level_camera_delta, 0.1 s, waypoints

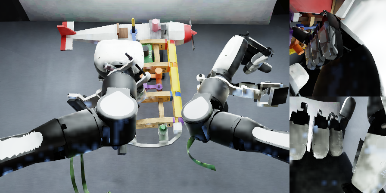R 279 634 358, 66 74 7, -7 15 -99, 22, tips 38 96 69, 40 50 74, 25 72 4, 40 72 -9, 54 69 -26. L -24 619 322, 56 82 10, -13 -3 99, 11, tips 31 -87 66, 31 -51 66, 17 -69 6, 31 -69 -8, 46 -70 -20. Camera 745, 0 90 44, 100 0 0

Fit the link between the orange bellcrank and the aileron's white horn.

R500499500500500500506i500502499 L500500502500500501512t500499501i500500500
